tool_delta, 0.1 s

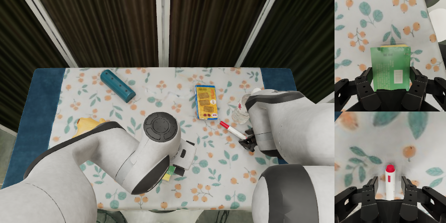R 301 852 261, -27 94 20, -60 0 -80, 42. L -17 758 154, -1 100 0, -38 0 -93, 64. Camera 876, 0 92 40, 100 0 0

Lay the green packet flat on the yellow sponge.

R500500500500500500499 L503508510500501499460
